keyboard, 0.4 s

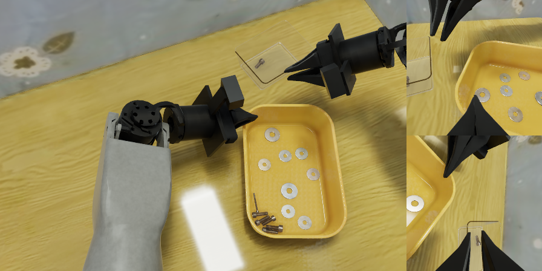R 157 545 358, -79 61 9, -41 -64 65, 13. L 84 586 289, 88 40 26, 28 1 -96, 0. Camera 662, 0 92 40, 100 0 0

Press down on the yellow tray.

R> d2 s53 i9 q4 l1 x1
